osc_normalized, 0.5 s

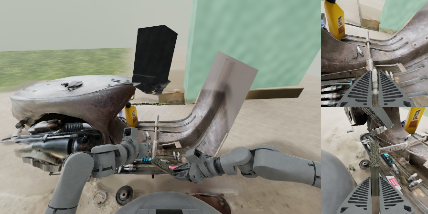R 407 -42 105, 30 64 -71, 91 -42 0, 20. L 514 91 185, 70 -31 -64, -15 -94 30, 16. Base. Camera 35 26 735, 84 0 -54, 0 -100 0

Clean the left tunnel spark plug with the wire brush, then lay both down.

[0.089, -0.072, 0.156, -0.052, 0.058, -0.099, 1.00, -0.082, -0.038, 0.002, 0.000, 0.029, 0.036, 1.00, 0.000, 0.000, 0.000]
